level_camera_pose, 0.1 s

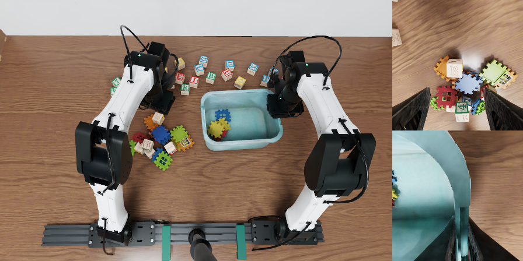R 278 790 346, -1 100 -2, 100 1 7, 13. L -114 782 367, 0 100 1, 92 0 -39, 65. Camera 893, 2 94 35, 100 -2 0
R570697337499600498600501507013 L472696342500600501592500461065

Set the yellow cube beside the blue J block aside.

R570697337499600498600501507006 L470698341500600498592499460066
